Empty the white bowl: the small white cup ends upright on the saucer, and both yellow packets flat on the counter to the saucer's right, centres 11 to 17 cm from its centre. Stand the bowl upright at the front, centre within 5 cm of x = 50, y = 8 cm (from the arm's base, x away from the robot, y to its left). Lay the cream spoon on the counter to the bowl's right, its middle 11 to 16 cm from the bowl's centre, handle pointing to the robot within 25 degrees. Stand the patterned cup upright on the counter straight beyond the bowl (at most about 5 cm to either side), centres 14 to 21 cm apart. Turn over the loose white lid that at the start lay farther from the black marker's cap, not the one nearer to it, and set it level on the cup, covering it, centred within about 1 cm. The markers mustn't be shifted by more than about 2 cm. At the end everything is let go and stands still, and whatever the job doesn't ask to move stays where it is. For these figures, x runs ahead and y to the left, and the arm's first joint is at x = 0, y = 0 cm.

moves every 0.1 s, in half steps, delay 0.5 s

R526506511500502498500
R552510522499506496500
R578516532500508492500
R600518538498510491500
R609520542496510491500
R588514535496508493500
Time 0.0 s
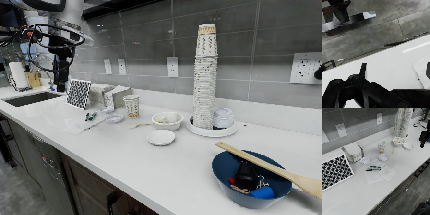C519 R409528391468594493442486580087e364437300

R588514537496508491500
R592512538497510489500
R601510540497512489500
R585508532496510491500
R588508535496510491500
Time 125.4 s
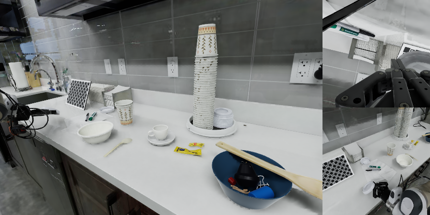C519 R347574468557531576418526551002e354460359

R494508509504496499499
R494508509504496499499
R494508509504496499499
R494510509504494499499
R494510509502494499499
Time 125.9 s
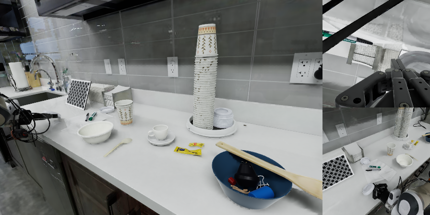C519 R347580469557531576418525552002e354464363

R494512507
R495512505
R495512505
R495512505
R495510505
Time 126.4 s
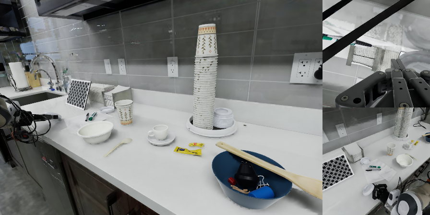C519 R347581469557530576418525552002e354465364

R493510502
R493510502
R493510502
R496508501
R496504501
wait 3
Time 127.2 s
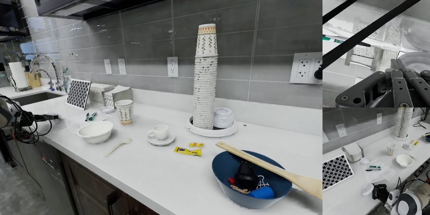C519 R347582470556530577417525550002e353465364

hold
hold
R500498500500500500517
R500498500500500500517
R500498500502500500515
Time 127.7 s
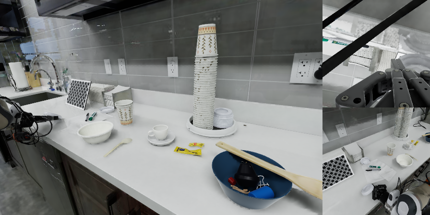C519 R346583470556530578417525550001e353466365

R500496500502502500506
R501494502
R501494502
R502494500
R502496499
R502498499
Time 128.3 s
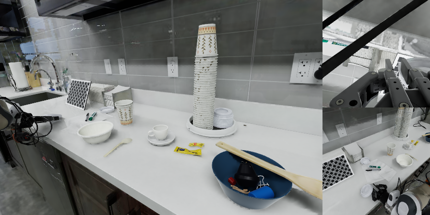C519 R346583470556530578417525550018e353466365

R503498497
hold
R492502482487500509500
R486504467473500518500
R477504451460500527500
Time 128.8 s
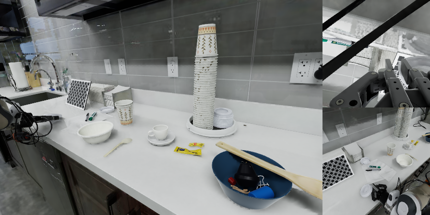C519 R346583470556529578417525550018e353466365

R475494444453498531500
R479480443451496531500
R483474444450496533500
R484460457450494533513
R485450471452494533513
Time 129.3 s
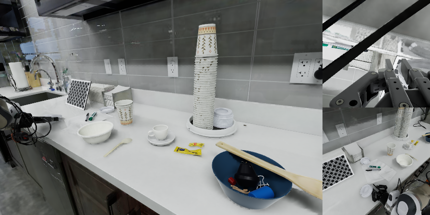C519 R345585468555536575417523550018e354465364

R483438487452492533521
R482432499454492534513
R480438515456492534521
R477446527456490534515
R476466539459480531520
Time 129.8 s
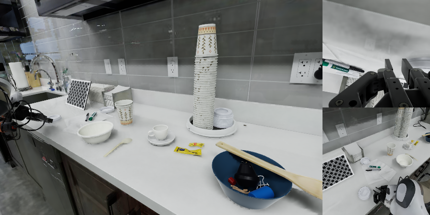C519 R340584462546566560413519545024e360458357

R475482551460472527515
R477506564461464525516
R477526573459462525509
R476536577463462524516
R477536575467466523509
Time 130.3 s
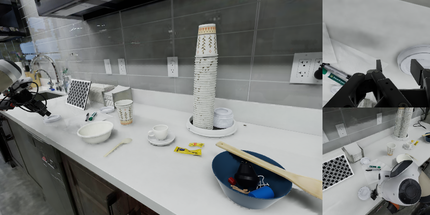C519 R338573463528590535409513540055e367454354

R478530569474472520508
R482518555481480518500
R484510547484482514508
R488504540486484513508
R489500536489486512507
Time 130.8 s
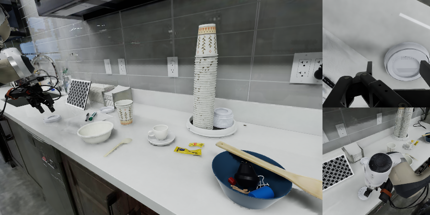C519 R336576471513598516402509519080e373462362

R489498536489486512500
R489498534489488510500
R489498534491488510500
R490498532491488510500
R492496525496490509500
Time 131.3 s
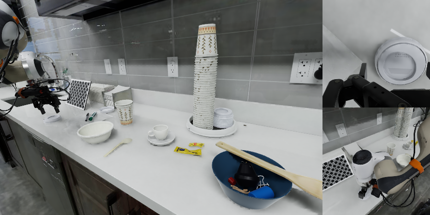C519 R334580477506600507401505510088e375472370

R495492521498494508500
R496490516499496506500
R497486514499496506500
R495484511499496506500
R495484511500496506500
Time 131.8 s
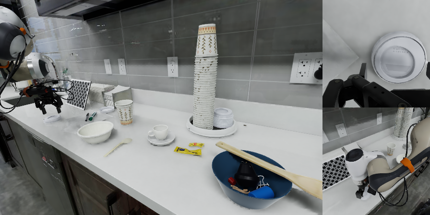C519 R333582480503600501400503504088e375479374

R498488510501496504500
R500494506
hold
hold
hold
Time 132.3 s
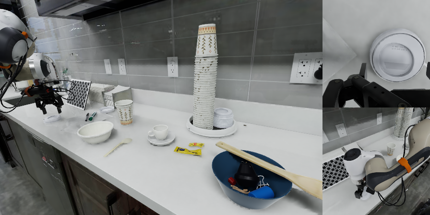C519 R332582482501600500400501503088e375481376

hold
hold
hold
hold
hold
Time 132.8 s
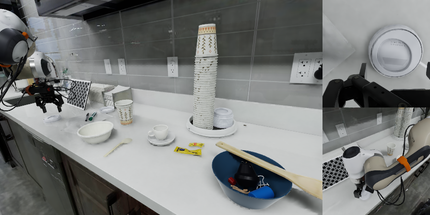C519 R332581483500600500400500501088e375481376

R499506496500484500500
R496514493500466500500
R494522490500454500500
R494526490500448498500
R500522492501460496500
R502520492503464497500
R502520492503464497500
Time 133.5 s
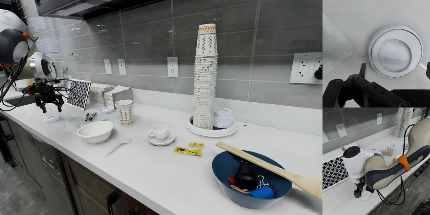C519 R332581483499600500400499498088e375482376

R502518492503464497500
R503518495503474495500
R503518497503484495500
R504516499503490495500
R504516499505494495500
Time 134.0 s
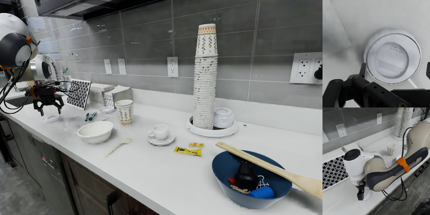C519 R330584482498600498405497470088e376484377

R504512501505496495500
R504508501505498495500
R504506501505498497500
R503504503505498497500
R503504503505498497500
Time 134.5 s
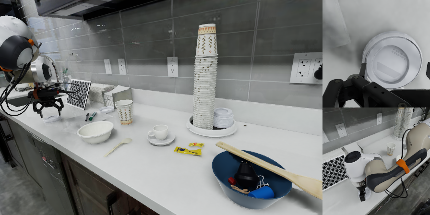C519 R330587481498600498408497460088e377485377

R503504503505498497500
R504504501505498497500
R502504500
hold
hold
hold
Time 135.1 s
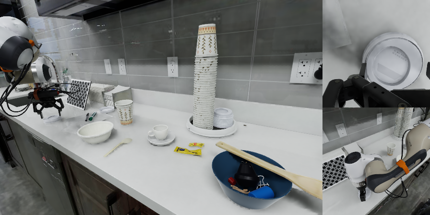C519 R330587481499600498409498460088e377485377

R502496499
R502496499
hold
hold
hold
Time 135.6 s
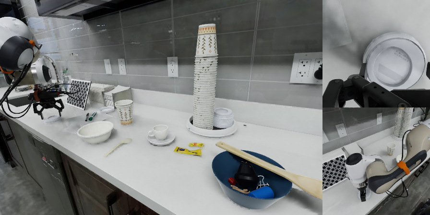C519 R330588481499600500409499458088e377485377

hold
hold
hold
hold
hold
hold
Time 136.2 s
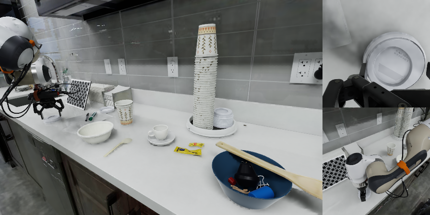C519 R330588481499600500409499459088e377485377

R500504500
R500506502
R500508502
R501510502
R501516502
R501522504
R499520504
R497516505
R496514507
R496512507
R496510509
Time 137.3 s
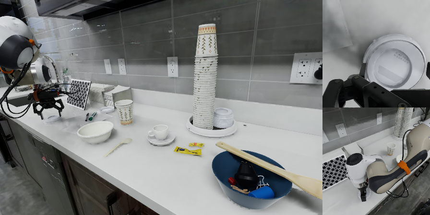C519 R331588480500600499409500459088e377484377

R496510507
R494508507
R496506507
R497506505
R497504505
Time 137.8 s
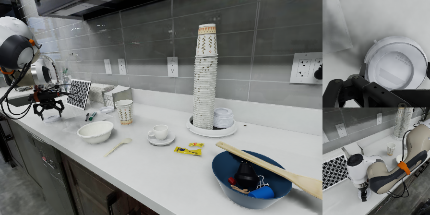C519 R331590480500600500409500459088e377485377

R497504505
R497504503
R500504502
R500504500
R502504499
R502504499
